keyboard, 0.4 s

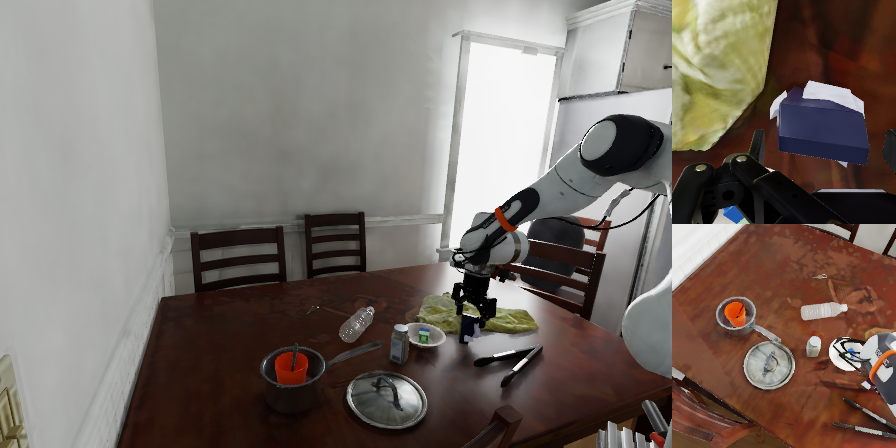R 437 522 973, -3 100 -1, 45 0 -89, 86. Camera 601, 1 22 98, 100 -3 0

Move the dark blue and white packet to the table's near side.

> x45
